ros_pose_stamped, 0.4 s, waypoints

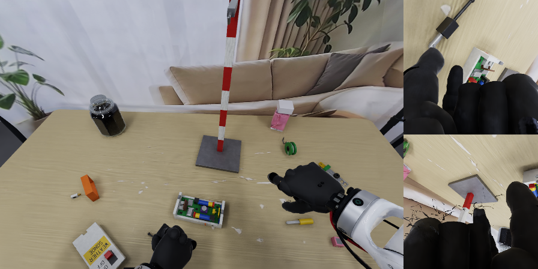R 364 -211 185, 10 38 -92, -96 -20 -19, 41, tips 3 -122 207, 14 -167 199, -4 -128 129, 4 -129 100, 23 -132 101. L 267 73 61, 11 19 -97, 87 -50 0, 20, tips -11 147 192, -1 166 184, -21 139 96, -6 135 87, 10 128 81. Camera 161 -12 621, 68 1 -74, 0 -100 -1
right_pose: {position: {x: 0.3636, y: -0.2114, z: 0.1853}, orientation: {x: -0.770, y: 0.606, z: 0.080, w: 0.185}}
right_gripper: {position: 0.0413}
right_thumb: {thumb_x: 0.0029, thumb_y: -0.1217, thumb_z: 0.2072}
right_index: {index_x: 0.0145, index_y: -0.1668, index_z: 0.1985}
right_middle: {middle_x: -0.0041, middle_y: -0.1282, middle_z: 0.1286}
right_ring: {ring_x: 0.0044, ring_y: -0.1286, ring_z: 0.1002}
right_little: {little_x: 0.0234, little_y: -0.1318, little_z: 0.1012}
left_pose: {position: {x: 0.2669, y: 0.0731, z: 0.0608}, orientation: {x: -0.861, y: -0.496, z: -0.098, w: 0.056}}
left_gripper: {position: 0.0201}
left_thumb: {thumb_x: -0.0112, thumb_y: 0.1467, thumb_z: 0.1923}
left_index: {index_x: -0.0013, index_y: 0.1657, index_z: 0.1840}
left_middle: {middle_x: -0.0207, middle_y: 0.1386, middle_z: 0.0961}
left_ring: {ring_x: -0.0059, ring_y: 0.1350, ring_z: 0.0868}
left_little: {little_x: 0.0104, little_y: 0.1277, little_z: 0.0807}

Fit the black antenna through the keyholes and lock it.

right_pose: {position: {x: 0.3412, y: -0.2379, z: 0.1949}, orientation: {x: -0.782, y: 0.586, z: 0.085, w: 0.194}}
right_gripper: {position: 0.0448}
right_thumb: {thumb_x: 0.0030, thumb_y: -0.1218, thumb_z: 0.2071}
right_index: {index_x: 0.0146, index_y: -0.1666, index_z: 0.1984}
left_pose: {position: {x: 0.2636, y: 0.0676, z: 0.0510}, orientation: {x: -0.861, y: -0.492, z: -0.109, w: 0.065}}
left_gripper: {position: 0.0244}
left_thumb: {thumb_x: -0.0105, thumb_y: 0.1473, thumb_z: 0.1919}
left_index: {index_x: -0.0010, index_y: 0.1649, index_z: 0.1835}
